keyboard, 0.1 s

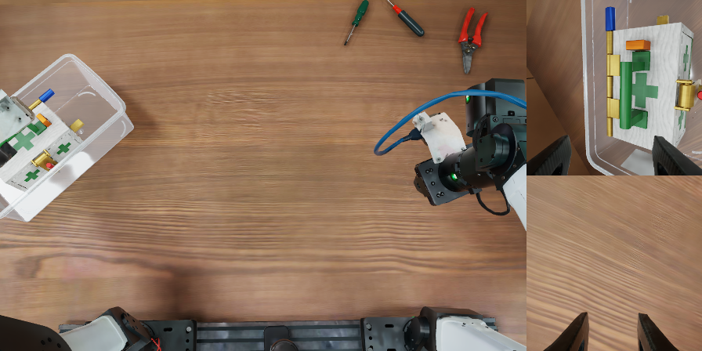R 278 640 195, -7 98 16, 92 1 39, 30. L -439 587 257, -22 80 56, 60 56 -56, 50. Camera 786, 0 95 31, 100 0 0

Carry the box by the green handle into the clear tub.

esc
